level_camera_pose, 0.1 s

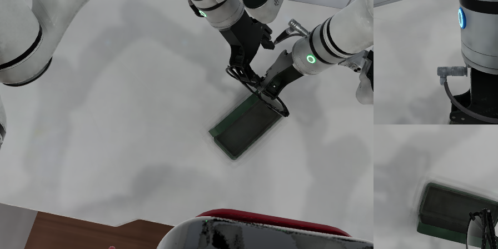R 134 643 314, -32 94 13, -48 -5 -87, 4. L 124 603 342, 49 87 -8, -40 15 -90, 58. Camera 812, 0 94 35, 100 0 0
R534661328468594513452495413004 L531651335549587492460515410058

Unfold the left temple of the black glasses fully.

R533661328468594513452495413000 L530653336549587492460515410058
